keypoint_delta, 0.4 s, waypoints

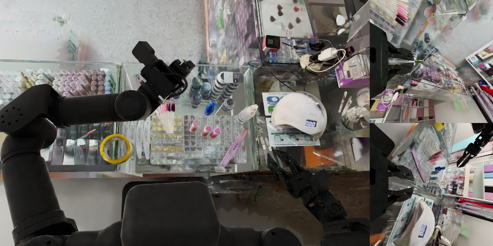R 389 790 99, -35 55 76, 90 -2 43, 26. L 76 721 393, 38 73 57, 60 -67 45, 7. Camera 860, 8 96 26, 100 -9 0

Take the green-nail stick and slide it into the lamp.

R398436581466510459461509483 L500500500496505497504495503
